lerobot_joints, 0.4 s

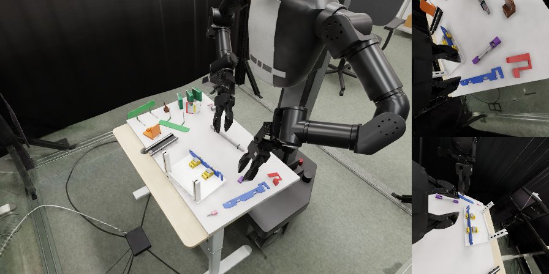R joints 20 -53 45 -124 -61 -1 -11, 247 -32 162, 56 66 -50, 33 -73 -60, 41. L joints -14 58 -59 -123 -100 -35 -52, 290 167 83, 41 -11 -91, 38 92 6, 45. Camera 788 645 964, -40 -59 -70, -83 56 0
{"right_j1.pos": 19.7, "right_j2.pos": -53.3, "right_j3.pos": 44.9, "right_j4.pos": -124.3, "right_j5.pos": -61.3, "right_j6.pos": -0.8, "right_j7.pos": -10.7, "right_grip.pos": 44, "left_j1.pos": -14.0, "left_j2.pos": 58.4, "left_j3.pos": -59.1, "left_j4.pos": -123.1, "left_j5.pos": -100.4, "left_j6.pos": -35.4, "left_j7.pos": -51.6, "left_grip.pos": 48}

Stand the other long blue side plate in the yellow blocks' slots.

{"right_j1.pos": 19.7, "right_j2.pos": -53.3, "right_j3.pos": 44.9, "right_j4.pos": -124.3, "right_j5.pos": -61.3, "right_j6.pos": -0.8, "right_j7.pos": -10.7, "right_grip.pos": 45, "left_j1.pos": -3.9, "left_j2.pos": 62.2, "left_j3.pos": -58.7, "left_j4.pos": -121.2, "left_j5.pos": -105.2, "left_j6.pos": -18.6, "left_j7.pos": -49.7, "left_grip.pos": 51}
